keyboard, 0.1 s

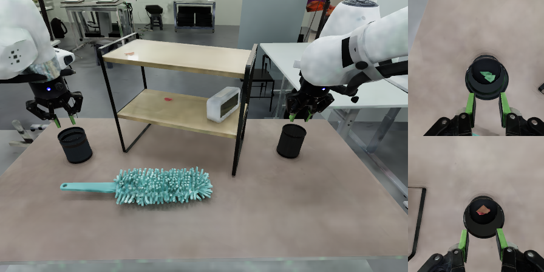R 316 378 615, 0 97 25, 100 0 2, 42. L -414 382 572, -12 97 20, 86 0 51, 36. Camera 674, 1 60 80, 100 -2 0

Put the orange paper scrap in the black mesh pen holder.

R> a9 r21 s2 i1 q3 L> d1 r9 s2 z29
